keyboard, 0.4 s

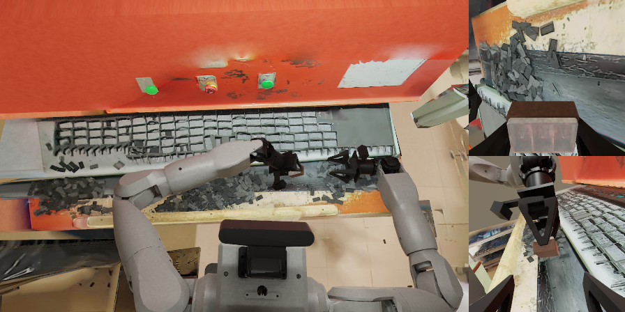R 362 1147 426, -100 0 3, 3 27 96, 61. L 226 1177 418, 70 71 -12, -71 70 2, 54. Camera 1351, 0 93 38, 100 0 0

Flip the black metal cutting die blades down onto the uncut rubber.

R> a5 w1 L> d2 r10 w3 k4 q3 l15 x40
